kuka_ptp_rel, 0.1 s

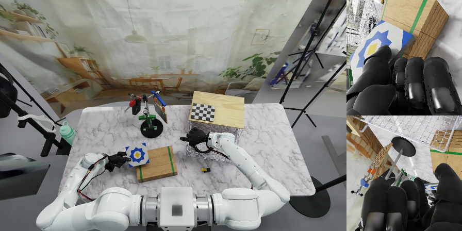R joints -72 -43 55 -102 -76 -36 -11, 423 -68 213, -6 50 -86, -55 -74 -39, 33, tips -2 -122 194, 16 -155 192, 11 -119 114, 15 -111 103, 21 -115 96. L joints 107 -23 -81 -93 -39 13 -35, 347 281 136, -2 -100 -8, 42 7 -91, 6, tips -18 148 195, -13 149 194, -11 118 119, -7 115 105, 2 117 92. Camera -119 -7 1290, 56 2 -83, -1 -100 -3

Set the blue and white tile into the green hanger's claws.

R: PTP_REL {A1 0.71, A2 -1.60, A3 -0.96, A4 0.77, A5 -2.59, A6 0.45, A7 -3.17}
R: GRIP(36.4)
L: PTP_REL {A1 0.76, A2 -0.42, A3 -0.71, A4 -0.80, A5 0.99, A6 -2.29, A7 1.78}
L: GRIP(0.0)
